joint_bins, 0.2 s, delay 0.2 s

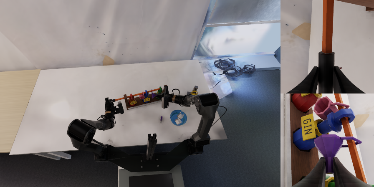R joints 8 109 -37 -60 -53 -36, 353 -99 100, 51 76 -41, 64 -1 77, 10. L joints -33 85 -13 -42 -46 100, 310 237 124, 90 4 -44, -43 -10 -90, 20. Camera -183 39 1031, 52 -1 -86, -6 -100 -3

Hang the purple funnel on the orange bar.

128 128 128 128 128 128 13 128 129 128 129 127 127 0
